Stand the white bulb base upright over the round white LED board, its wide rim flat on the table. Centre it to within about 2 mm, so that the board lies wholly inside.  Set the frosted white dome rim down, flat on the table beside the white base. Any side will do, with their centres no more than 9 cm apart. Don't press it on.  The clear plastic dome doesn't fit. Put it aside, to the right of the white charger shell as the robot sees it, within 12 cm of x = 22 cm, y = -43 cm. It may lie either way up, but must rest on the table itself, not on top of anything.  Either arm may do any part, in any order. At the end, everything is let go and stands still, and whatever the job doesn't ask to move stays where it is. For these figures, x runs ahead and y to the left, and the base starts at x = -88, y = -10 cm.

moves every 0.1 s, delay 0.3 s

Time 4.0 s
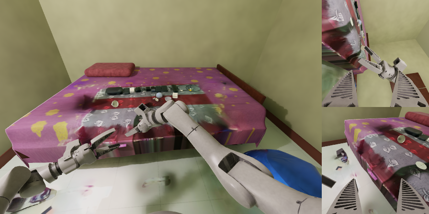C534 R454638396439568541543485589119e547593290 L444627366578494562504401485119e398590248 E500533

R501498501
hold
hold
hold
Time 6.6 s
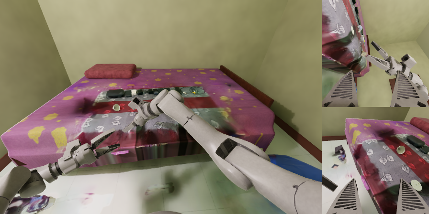C533 R452626402441569542540480589119e544582298 L443621372579494561504401485119e394583254 E500533

B521511500
B521511500
B520511500
B520511500
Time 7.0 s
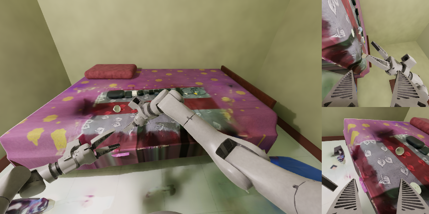C533 R454626401440569541538480590119e548581298 L445620370578494562504401485119e398583251 E500533

B520511500
B520511500
B520511500
B520511500
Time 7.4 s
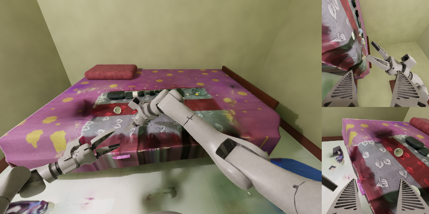C533 R454629403441569541539480590119e547585299 L445624372579494561504401485119e396586254 E500533

B520511500
B520511500
B520511500
B520511500
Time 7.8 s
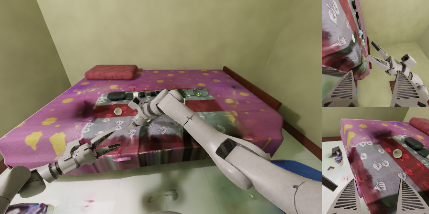C533 R455625404441569542540480590119e548580301 L446619374579494561504401485119e398582256 E500533

B520511500
B520511500
B521511500
B521511500
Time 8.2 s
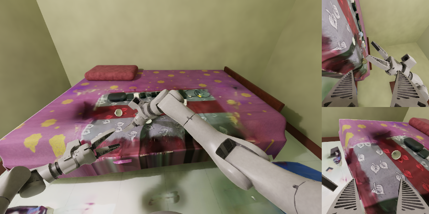C533 R458630404441569542540480590119e550585300 L449624374579494561504401485119e400587256 E500533

B521511500
B520511500
B520511500
B520511500
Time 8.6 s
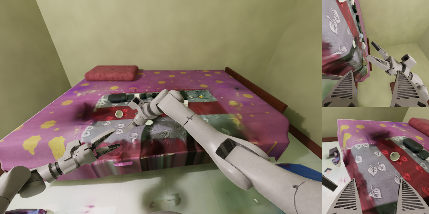C534 R454630396441569542540480589119e546585291 L445624365579494561504401485119e396587247 E500533

B520511500
B520511500
B520511500
B520511500
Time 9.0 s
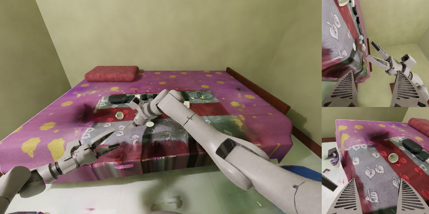C533 R451626400441569541539480590119e545582297 L442621370578494562504401485119e395584251 E500533

B520511500
B520511500
B520511500
B520511500
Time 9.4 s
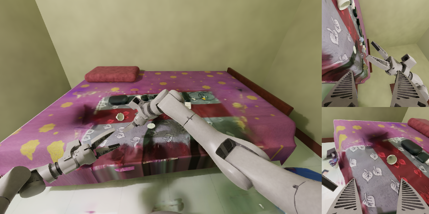C533 R455632402441569542540480590119e548588298 L447626372579494561504401485119e398589254 E500533

B520511500
B520511500
B520511500
B521511500
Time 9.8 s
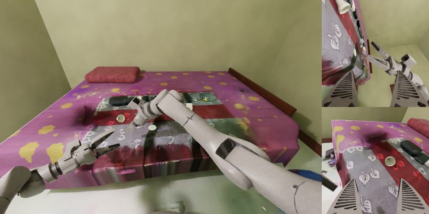C533 R455624400441569541539480590119e548579296 L446618369579494561504401485119e398581251 E500533

B521511500
B521511500
B520511500
B520511500
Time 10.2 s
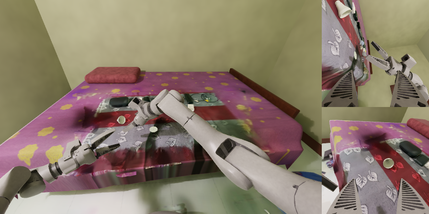C532 R452628400441569541539480590119e545584297 L443623369578494562504401485119e396586251 E500533

B520511500
B520511500
B520511500
B520511500
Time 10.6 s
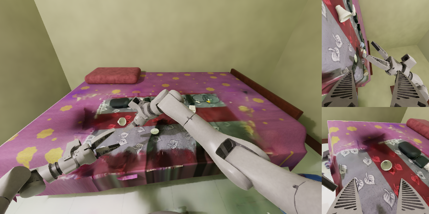C533 R453627401441569541539480590119e547583297 L445622370579494561504401485119e396584252 E500533

B520511500
B520511500
B520511500
B520511500
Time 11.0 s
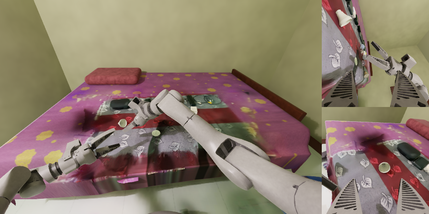C533 R452627401441569541539480590119e545583297 L443622370579494561504401485119e395584252 E500533

B520511500
B520511500
B520511500
B520511500
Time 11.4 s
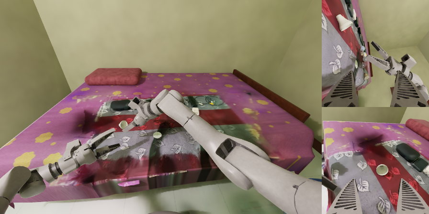C533 R452627401441569542540480589119e545583296 L443621370579494561504401485119e394584252 E500533

B521511500
B521511500
B521511500
B520511500
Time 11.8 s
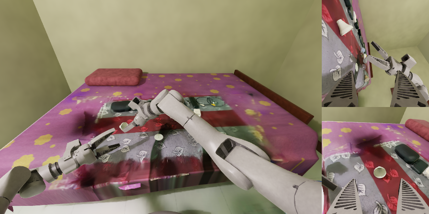C533 R452628401441569542541480589119e543584296 L442623371580494560504401485119e392586253 E500533

B520511500
B520511500
B520511500
B520511500
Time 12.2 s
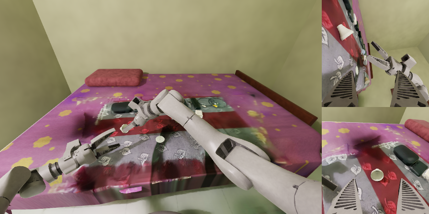C534 R452629401440569541539480590119e546585298 L443624370578494562504401485119e396586252 E500533

B516509500
B511507500
B507504500
B505503500
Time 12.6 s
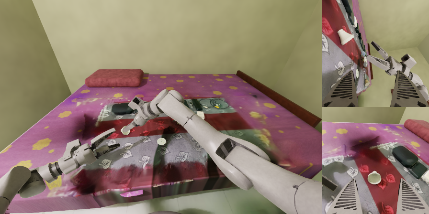C533 R454628402441569542540480590119e547584297 L445623371579494561504401485119e396585253 E500533

hold
hold
hold
hold
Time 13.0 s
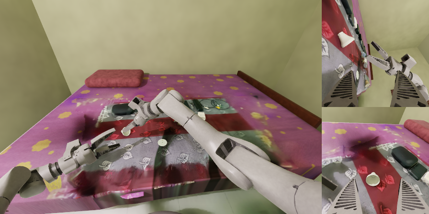C533 R455628407441569542540480590119e548584303 L446623376579494561504401485119e398586258 E500533

R498505500499500500495
R495511500499500500495
R493513499500500500493
R494508498500500500493
R494511498499500500493 Le494492502
R494513499499501500493 Le493491503
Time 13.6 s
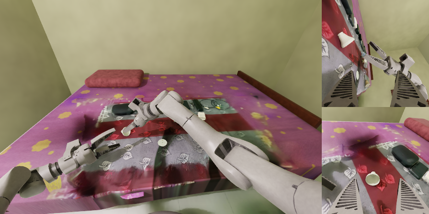C533 R454631407441569542540480589111e547584302 L446623376579494561504401485119e397585258 E500533

R493515499499501500493 L495502501
R492516498499500500493 L497501501
R492516498499500500493
R492515498499500500493
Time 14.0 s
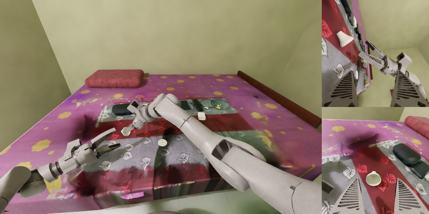C533 R453636407442570542541481589098e545583301 L447622376579493561503401485119e396583258 E500533

R491515499500500500493
R491514500500500500493 Le496494502
R491514500499500500495 Le495493502
R491513501 L497501500
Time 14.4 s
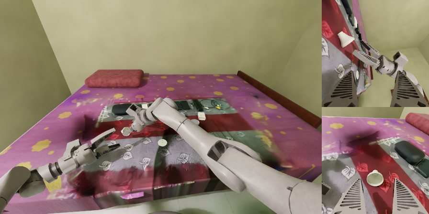C533 R451641408443571542542481589086e542583301 L446623376579494561504401485119e396583258 E500533

R490510504
R490510504
R492506503
R494503502
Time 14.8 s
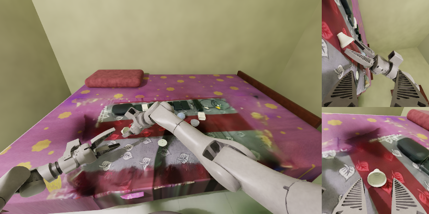C533 R448647408443571541542482589081e538581301 L446622376579494561504401485119e395582259 E500533

R494503502e499495504
R495502502
R500500505 Le497495502
R500499503501500500495 Le497495502
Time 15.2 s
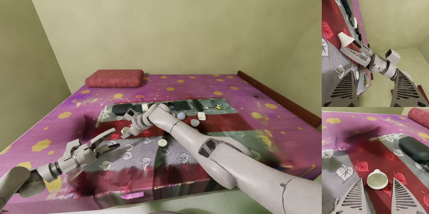C533 R445650409443571540541483589081e536579301 L446623376579494561504401485119e395581259 E500533

R498498500501499500495 L498501500
R498498500501499500493
R498498500500500501493
R499498500500500501493
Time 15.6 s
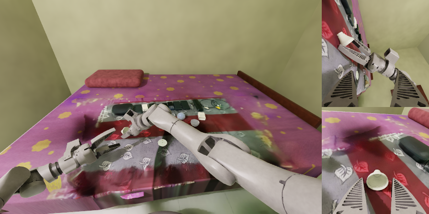C533 R446651410443571541541482589075e536578302 L446622376579493561504401485119e394580259 E500533

R499499500500500501493
R499500500500500500493
hold
hold
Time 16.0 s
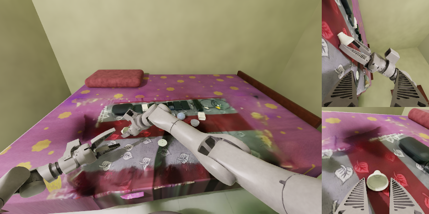C533 R446650410443571541541481589063e536578302 L446623376579494561504401485119e394580259 E500533

hold
hold
R499499500500500500495
R499499500500500500495
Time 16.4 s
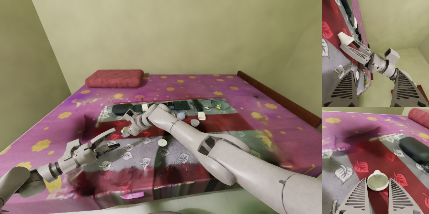C533 R446650410443571541541482589060e536578302 L446623376579494561504401485119e394580259 E500533

R500499500500500500495
R500499500500500501507
hold
hold
hold
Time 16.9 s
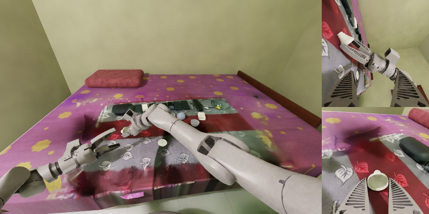C533 R445650410443571541541482589059e536578302 L446623376579494561504401485119e394580259 E500533

R500494498
R500488498 L500500501
R501487498 L500499501500500500495
R502487498 L500498501500500500495
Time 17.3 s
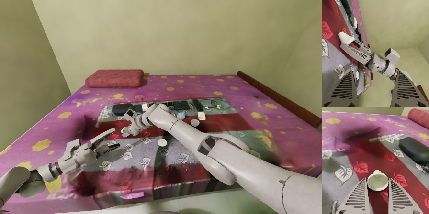C533 R445649410442570542542481589059e536578302 L446623376579494561504401485119e394580259 E500533

R503486499 L500498502501500500495
R503485500 L500497502
R503485501 L500497502
R502488501 L501497501
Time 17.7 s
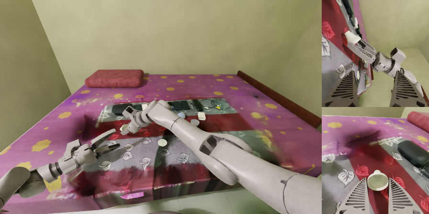C533 R445643409442571541541482589059e537578303 L446623376579494561504401485112e394580259 E500533

R503488500502498500500e512501505 L501498501500500500495
R504486498502497501500e517504505 L501498501500500500495
R508484501503498500500 L501497501e498496503
R507485498503498501500 L501497501e498495504
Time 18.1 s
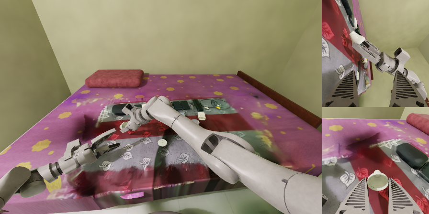C533 R445639408441570540540482590059e540579303 L446623376579494561504401485108e394580260 E500533

R504492497 L498499501
R507498493502496502500 L499498502501500500495
R509497490505492503500 L500497502501500499495
R511497489506491504500 L500497503501500500494
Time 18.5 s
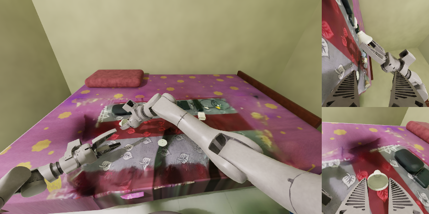C533 R447633409439567542538479590059e546581304 L447623376579494561504401485106e394579260 E500533

R512499488506491504500 L500498502500500500493
R511500488507491505500 L500498502500500500493
R512500489507491505500 L501497502
R512500487506491505500 L501497502501500500493
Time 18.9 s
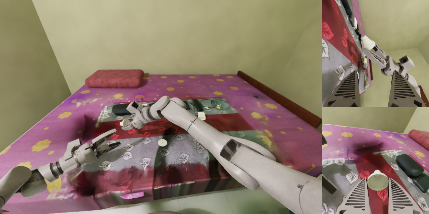C533 R449630405431560539529473592059e555586302 L446623377579493561504401485095e394579261 E500533

R512499488506491505500 L501496502501500499495
R511499488507491505500 L501496503
R511500489507491505500 L500498502500500500493
R511501489506491504500 L500497502500500500495
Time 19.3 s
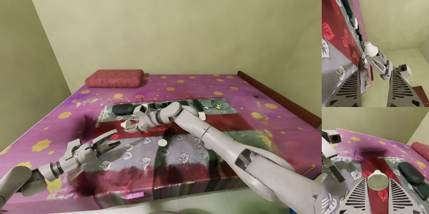C533 R453628401421551535519466592059e565590298 L446623377578493562503401485085e394579261 E500533

R511501490505492504500 L501497502501500500495
R509500493504494503500 L501497501
R508501493504495503500 L501497501501501500495
R507500493504495503500 L501498501500501500495
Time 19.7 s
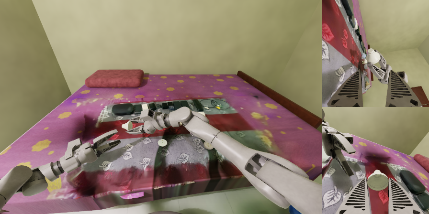C533 R456627397414542529510458590059e570592296 L446623378578494562504401485078e394579262 E500533

R507501493503495502500 L500497502
R506501494503495502500 L500497501
R506499495503496502500 L500498501
R505498497503496502500 L500498501
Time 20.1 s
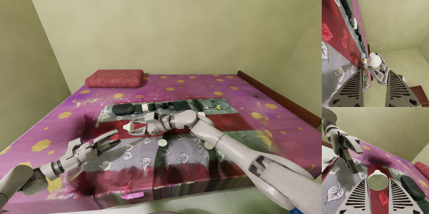C533 R458627394410537525505453588059e572592296 L447623378579493561503401485073e394579262 E500533

R505498497503496502500 L501498501500500500495
R503498497503497502500 L501498501500500500495
R502497497502497502500 L501497500500500499494
R502498497502497501500 L501497500
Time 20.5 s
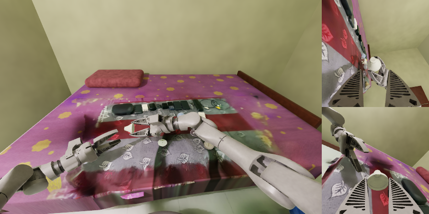C533 R461627392408533521502450587059e572592296 L446623379579494562504401485070e394579263 E500533

R502498498502497501500 L501498500
R501498497502497501500 L500498500
R500498497 L500498500
R500498497501498501500 L501497500
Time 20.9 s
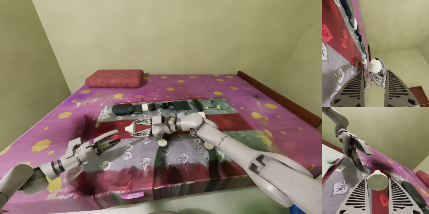C533 R462626391407530519500447585059e572591297 L447623379578493562504401485064e394579262 E500533

R501499497 L501497500
R501499497502498500500 L501497500
R501499497502498500500 L501497500
R501500498 L501497500
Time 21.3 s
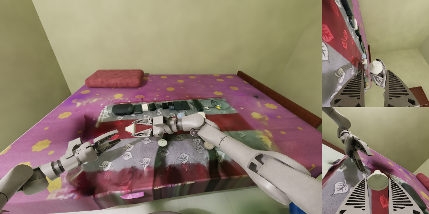C533 R462626391406529517499446584059e571591298 L446623379578493562504401485064e394579262 E500533

R500500498501498500500 L501497501
R500500497501497501500 L501497501
R500499497
R500498497502498501500
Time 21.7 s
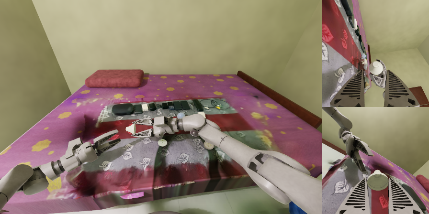C533 R463625390405528516498445583059e571590298 L446623379578493562503401485064e394579263 E500533

R501498497
R501499498
hold
Re496498503
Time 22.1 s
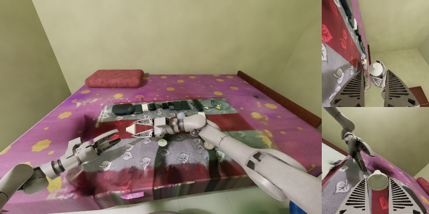C533 R463625389404526514497443582059e569590299 L446623379578493562503401485064e394579263 E500533

Re496498503
R498502497
R498503497
R499503497
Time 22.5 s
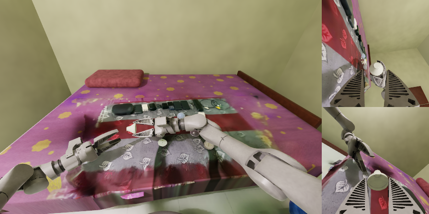C533 R464624390404525515497443582059e569590299 L447622379578493562503401485064e394579263 E500533

R499503498
R499503498e498497503
R499503498
hold
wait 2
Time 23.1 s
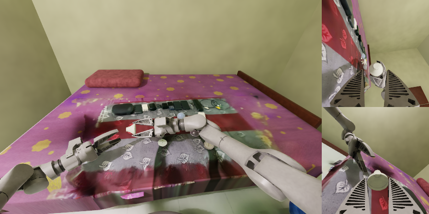C533 R463625389404526514497443582059e569590299 L447622379578493562503401485064e394579263 E500533

L505500504501500500495
L509499507501499500495
L511499509
L511498508
L511499509
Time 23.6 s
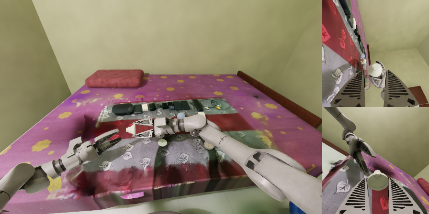C533 R463625389404526514496443582059e569590299 L448622381578493562503401484059e395580263 E500533

L510497510
L511497510
L512497510
L509497508
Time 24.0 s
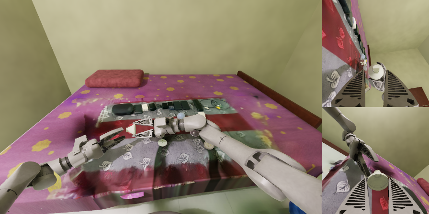C533 R463625389404526514496443582059e569590299 L453622384578493562503401485059e396582264 E500533

L506498505
L504499504
L502499503500500499495
L501499502500499499495
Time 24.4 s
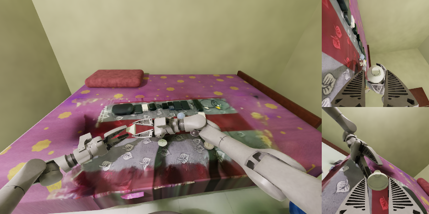C533 R463625389404526514497443582059e569590299 L456621387578493562503401484059e398583265 E500533

L500499501500499500493
L500500499500500500493
L499501499500500500493
L499501500500500500493
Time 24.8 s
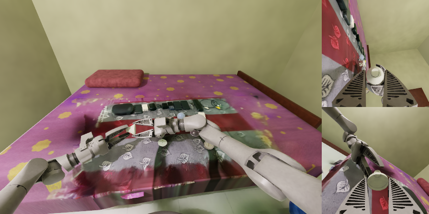C533 R463625389404526514497443582059e569590299 L457621388578492562503401485051e398584266 E500533

L499501500500500500493
L499501499500500500493
hold
hold
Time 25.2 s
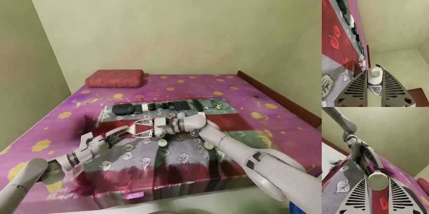C533 R463625389404526514496443582059e569590299 L457621388578492562502401484039e398584266 E500533

hold
hold
hold
L500501500500500500495
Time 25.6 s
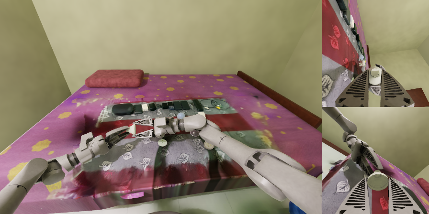C533 R463625389404526514496443582059e569590299 L457621387578492562502401484035e398584266 E500533

L500501500500500500495
L499500501500500500493
L499498501501500500493
L500498501501500500493
L500499501500499500493
L500499501500500500495
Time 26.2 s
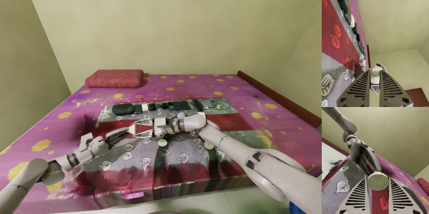C533 R463625389404526514496443582059e569590299 L457622387578492562502401485025e398584266 E500533

L500499501500500500495
L500498501500500500507
hold
R500499499500499500528
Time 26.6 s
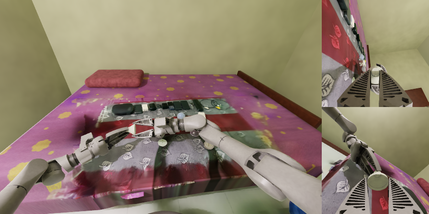C533 R463625389404526514496443582059e569590299 L457622387578492562502401485024e398584266 E500533

R500499499500499500528
R500499500500499500516
hold
R499498499
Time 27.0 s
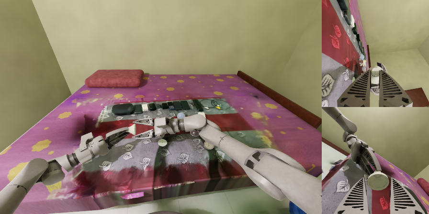C533 R463625389404526514496443582077e569589300 L457622387578492562503401485024e398583266 E500533

R499498498
R500499498
R501500499
hold
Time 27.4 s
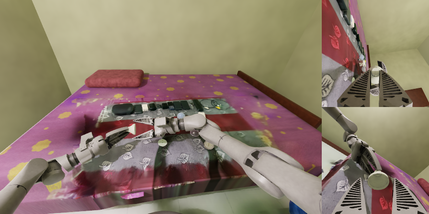C533 R463625389404526513495442582086e568589300 L457621387578492562502401485024e398583266 E500533

R506499498
R512498498
R513499498
R514500499500501499505 L500500500501500501500
R515500499501500499505 L501500500
